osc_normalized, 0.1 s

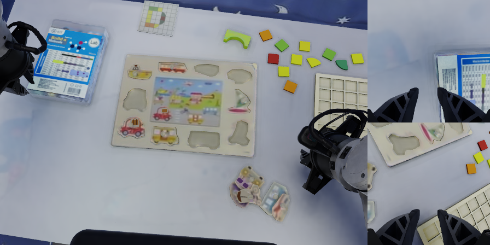R 290 -236 95, 40 13 -91, 83 -48 30, 25. L 379 333 104, 0 0 -100, 98 -18 0, 24. Camera 81 -4 794, 33 2 -94, 7 -100 0

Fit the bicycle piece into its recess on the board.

[-0.035, 0.026, -0.009, -0.045, 0.043, 0.067, 0.41, 0.000, 0.000, 0.000, 0.000, 0.000, 0.000, 0.43]
